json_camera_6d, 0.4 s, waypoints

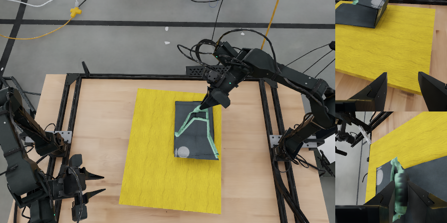R 120 -17 863, -67 68 30, 6 -36 93, 12. L -210 229 789, 81 5 58, 22 90 -38, 33. Camera 1040, 0 -42 -91
{"right": {"position": [0.120, -0.017, 0.863], "rotation": [-0.739, -0.641, -0.206, 0.056, -0.363, 0.930], "gripper": 0.012}, "left": {"position": [-0.210, 0.229, 0.789], "rotation": [0.542, -0.437, -0.718, 0.220, 0.898, -0.380], "gripper": 0.033}}

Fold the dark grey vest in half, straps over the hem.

{"right": {"position": [0.124, -0.048, 0.942], "rotation": [-0.721, -0.677, -0.151, 0.072, -0.290, 0.954], "gripper": 0.000}, "left": {"position": [-0.210, 0.229, 0.789], "rotation": [0.540, -0.437, -0.719, 0.221, 0.898, -0.380], "gripper": 0.034}}
